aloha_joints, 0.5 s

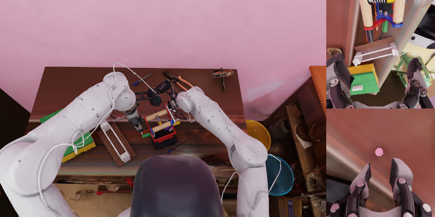R joints -2 -75 1 -54 -8 -1 54, 622 -44 76, 38 32 -87, 64 -77 0, 34. L joints 120 73 -127 -86 -42 -34 -57, 450 105 273, 5 -17 -98, -94 -33 1, 102. Camera 78 14 1111, 45 -2 -90, -1 -100 1
[2.098, 1.278, -2.215, -1.502, -0.733, -0.594, -0.988, 0.85, -0.028, -1.300, 0.016, -0.936, -0.141, -0.011, 0.951, 0.28]

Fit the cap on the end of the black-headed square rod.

[2.098, 1.278, -2.215, -1.502, -0.733, -0.594, -0.988, 0.85, -0.067, -1.400, 0.001, -0.769, -0.156, -0.074, 0.896, 0.29]
